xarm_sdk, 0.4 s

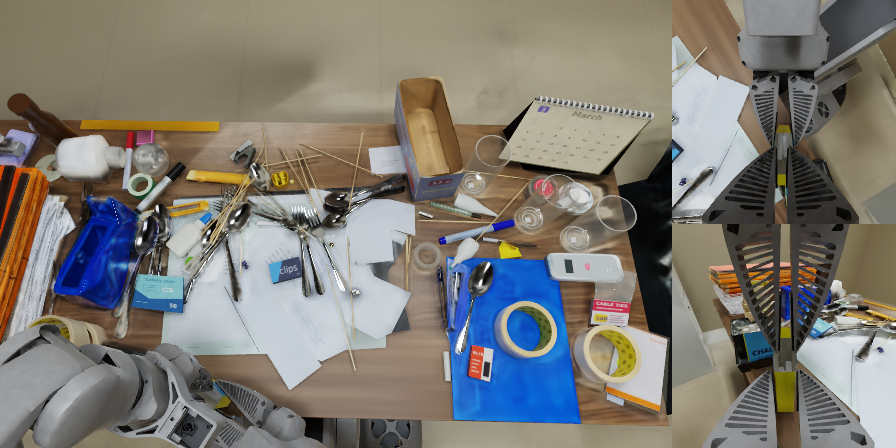R 381 125 48, 44 77 -47, 86 -50 0, 30. L 388 135 106, -2 -4 -100, -87 50 0, 12. Camera 404 -78 812, 34 2 -94, 3 -100 -1
right.set_servo_cartesian([380.8, 125.3, 48.2, -179.5, -62.2, 59.5])
right.set_gripper_position(212)
left.set_servo_cartesian([388.3, 135.0, 106.4, -179.9, -2.9, -119.9])
left.set_gripper_position(88)

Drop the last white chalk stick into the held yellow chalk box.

right.set_servo_cartesian([380.8, 125.2, 48.2, -179.6, -62.2, 59.6])
right.set_gripper_position(201)
left.set_servo_cartesian([405.2, 132.7, 109.8, -179.8, -2.9, -119.7])
left.set_gripper_position(98)
